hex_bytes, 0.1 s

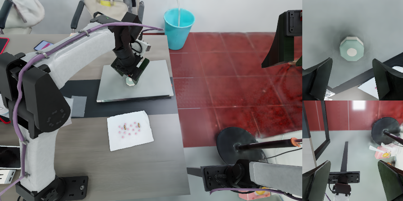R 347 259 239, 0 89 47, 100 -2 5, 87. L -83 492 347, 15 97 20, 82 -1 -57, 74. Camera 564, 2 90 43, 100 -3 0

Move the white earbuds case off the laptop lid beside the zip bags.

8008008008008008000007F780381880080080024F
